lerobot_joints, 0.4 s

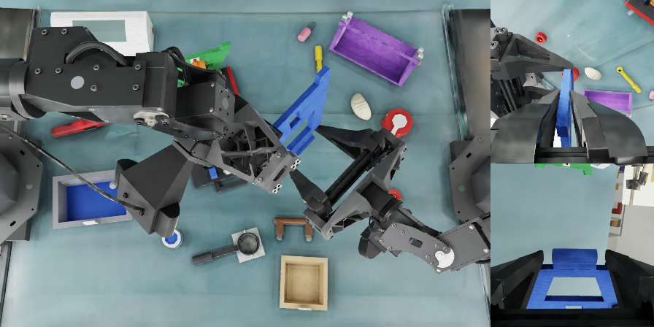R joints 27 -6 40 -84 66 -67, 13 -81 230, 68 68 -29, -72 69 -7, 57. L joints -3 7 -14 2 70 130, -8 -19 293, 3 -43 -90, 67 68 -30, 7. Camera -155 2 783, 26 0 -97, 1 -100 0
{"right_j1.pos": 27.0, "right_j2.pos": -6.2, "right_j3.pos": 40.1, "right_j4.pos": -83.7, "right_j5.pos": 66.1, "right_j6.pos": -66.7, "right_grip.pos": 88, "left_j1.pos": -2.5, "left_j2.pos": 6.9, "left_j3.pos": -14.0, "left_j4.pos": 2.1, "left_j5.pos": 70.3, "left_j6.pos": 129.5, "left_grip.pos": 12}

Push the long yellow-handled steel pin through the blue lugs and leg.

{"right_j1.pos": 35.6, "right_j2.pos": -10.6, "right_j3.pos": 39.7, "right_j4.pos": -75.6, "right_j5.pos": 71.7, "right_j6.pos": -68.0, "right_grip.pos": 89, "left_j1.pos": -2.5, "left_j2.pos": 6.9, "left_j3.pos": -14.0, "left_j4.pos": 2.1, "left_j5.pos": 70.3, "left_j6.pos": 129.5, "left_grip.pos": 0}
